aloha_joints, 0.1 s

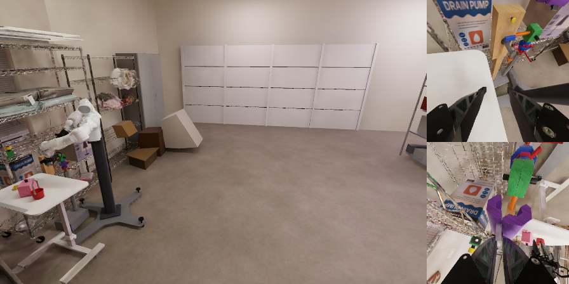R joints 56 -28 -78 -136 -104 -7 9, 385 -92 187, 55 56 -62, -82 52 -26, 8. L joints 126 1 -105 -109 -58 30 -41, 355 273 99, 21 -53 -82, -81 -57 16, 46. Camera -412 2536 1026, -32 -88 -35, -94 35 0
[2.195, 0.024, -1.829, -1.900, -1.007, 0.517, -0.719, 0.52, 0.975, -0.497, -1.368, -2.371, -1.817, -0.126, 0.155, 0.09]

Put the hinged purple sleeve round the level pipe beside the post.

[2.187, 0.148, -1.802, -1.801, -0.978, 0.434, -0.793, 0.53, 0.744, -0.644, -1.200, -2.349, -1.788, -0.090, 0.343, 0.00]
